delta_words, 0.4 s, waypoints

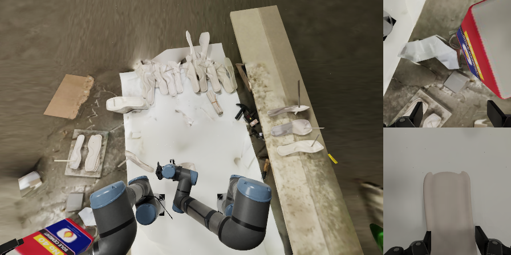R -119 1197 -53, 0 100 -1, -17 1 99, 60. L -694 718 -330, 0 100 -1, -81 0 -59, 87. Camera 1215, 0 98 21, 100 0 0

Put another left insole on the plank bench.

R right 2 up 24 close 43 L right 0 tipaway 0 open 1
